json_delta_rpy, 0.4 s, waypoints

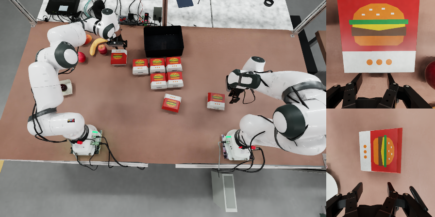R 271 -484 106, -26 3 -97, 96 -10 -26, 60. L 721 367 31, 0 0 -100, -4 100 0, 59. Camera -143 -2 1133, 30 0 -95, 3 -100 1

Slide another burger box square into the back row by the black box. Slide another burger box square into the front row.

{"right": {"position": {"x": -4.7, "y": -10.2, "z": -45.0}, "rotation": {"roll": -0.3, "pitch": -0.5, "yaw": 0.2}}, "left": {"position": {"x": 9.6, "y": 12.3, "z": -6.0}, "rotation": {"roll": 0.0, "pitch": -0.2, "yaw": 1.2}}}
